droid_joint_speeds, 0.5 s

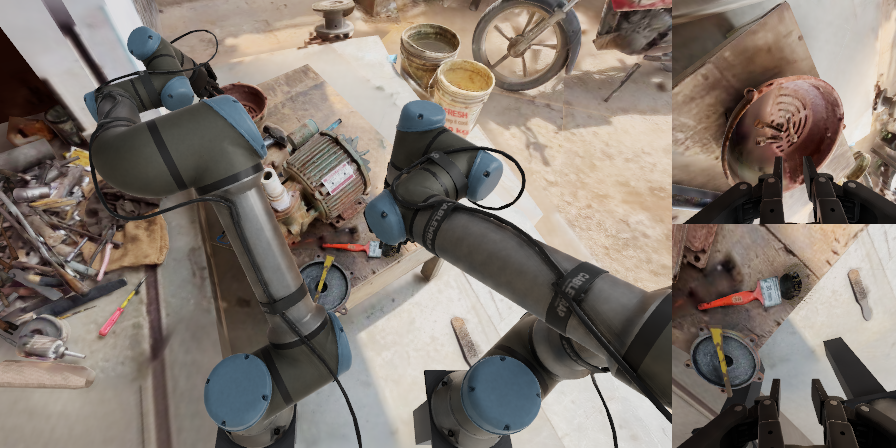R joints -51 -79 -123 -77 104 54, 309 -61 176, -25 7 -97, -27 -96 0, 34. L joints -60 -136 -66 -54 62 -62, 845 417 129, 45 -26 -86, 89 4 45, 24. Camera -112 49 933, 53 1 -85, 1 -100 -1

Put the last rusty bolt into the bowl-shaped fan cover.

[0.00, 0.00, 0.00, 0.00, 0.00, 0.00, 0.61, 0.06, 0.16, -0.07, -0.12, -0.02, 0.07, 0.74]
